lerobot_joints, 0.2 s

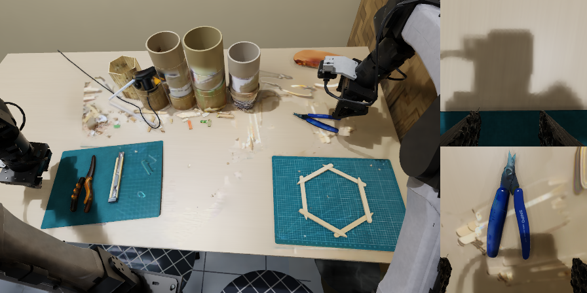R joints -2 137 129 -79 -14 -81, 478 -203 90, 6 25 -97, 98 -20 0, 89. L joints 48 104 68 -44 -17 -51, 203 531 49, -10 31 -94, 98 18 -4, 45. Camera 44 2 572, 49 14 -86, 15 -99 -8
{"right_j1.pos": -2.2, "right_j2.pos": 136.9, "right_j3.pos": 129.3, "right_j4.pos": -79.3, "right_j5.pos": -14.4, "right_j6.pos": -80.7, "right_grip.pos": 95, "left_j1.pos": 48.3, "left_j2.pos": 104.1, "left_j3.pos": 68.1, "left_j4.pos": -43.6, "left_j5.pos": -16.6, "left_j6.pos": -50.7, "left_grip.pos": 48}

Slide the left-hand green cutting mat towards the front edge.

{"right_j1.pos": -2.2, "right_j2.pos": 136.9, "right_j3.pos": 129.3, "right_j4.pos": -79.3, "right_j5.pos": -14.4, "right_j6.pos": -80.7, "right_grip.pos": 96, "left_j1.pos": 48.3, "left_j2.pos": 108.4, "left_j3.pos": 65.2, "left_j4.pos": -34.4, "left_j5.pos": -18.2, "left_j6.pos": -53.0, "left_grip.pos": 48}
